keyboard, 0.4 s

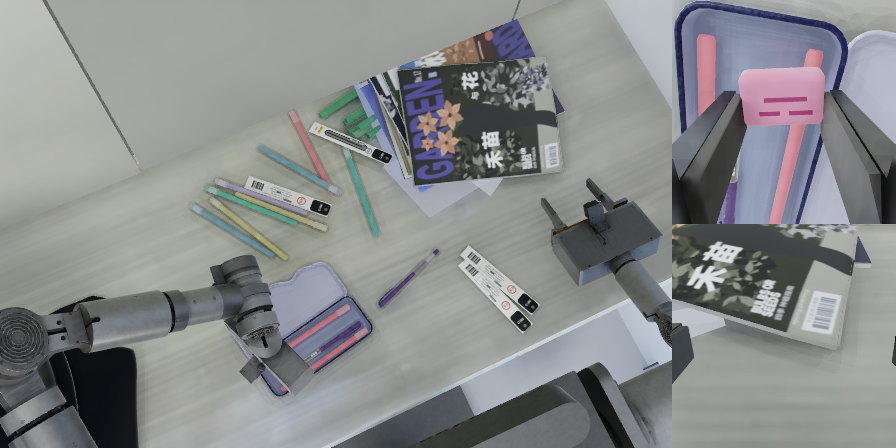R 400 1459 516, -37 38 85, 92 -1 40, 80. L -101 1478 237, 1 100 1, -71 0 71, 27. Camera 1535, 0 95 30, 100 0 0

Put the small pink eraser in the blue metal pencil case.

L> d7 s12 e7 x4
